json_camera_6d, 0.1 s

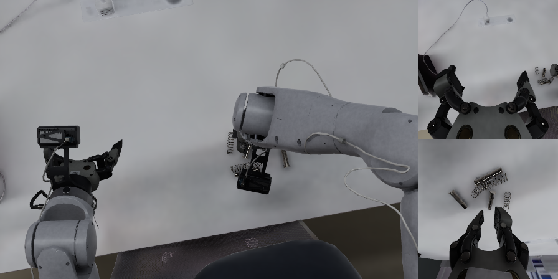R 98 8 1244, 0 22 98, -98 -18 4, 23. L -239 7 1070, -1 -66 75, 100 -3 -2, 121. Camera 1272, 0 -22 -97
{"right": {"position": [0.098, 0.008, 1.244], "rotation": [-0.185, 0.959, -0.213, -0.983, -0.180, 0.041], "gripper": 0.023}, "left": {"position": [-0.239, 0.007, 1.070], "rotation": [-0.036, -0.747, -0.664, 0.999, -0.035, -0.016], "gripper": 0.121}}

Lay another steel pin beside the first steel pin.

{"right": {"position": [0.095, 0.011, 1.249], "rotation": [-0.249, 0.945, -0.212, -0.968, -0.243, 0.056], "gripper": 0.023}, "left": {"position": [-0.239, 0.007, 1.070], "rotation": [-0.036, -0.747, -0.664, 0.999, -0.035, -0.016], "gripper": 0.121}}
